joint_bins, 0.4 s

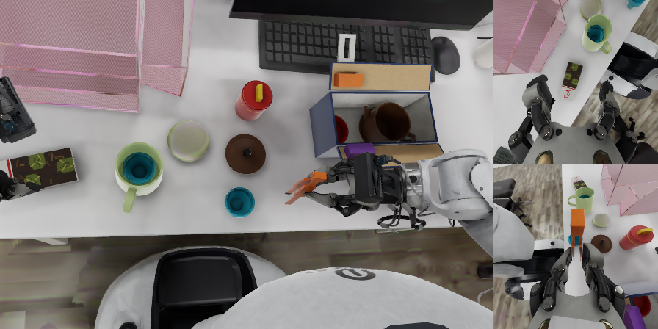R joints -88 -26 65 -120 -44 -45 17, 260 -94 158, 6 90 -43, 99 -10 -8, 19. L joints 25 14 -7 -118 29 -40 -18, 299 351 193, 29 -50 -82, -87 -50 0, 88. Camera 151 189 851, 20 -24 -95, -4 -97 24

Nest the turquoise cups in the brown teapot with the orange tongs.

161 127 105 131 133 124 143 35 128 128 128 128 128 128 128 187
